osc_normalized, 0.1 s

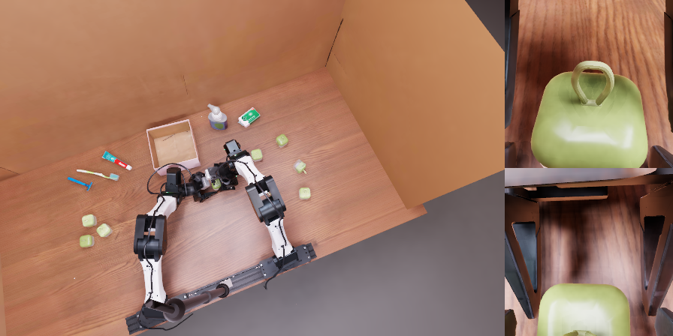R 401 -112 41, 2 64 -77, 100 -7 -2, 73. L 406 -88 12, -6 -91 -42, -100 6 0, 69. Camera 3 -113 1429, 28 -11 -95, -37 -93 0

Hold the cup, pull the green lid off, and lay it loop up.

[0.000, 0.000, 0.000, 0.000, 0.000, 0.000, -0.48, 0.001, 0.000, -0.002, 0.001, 0.000, -0.006, 0.30]
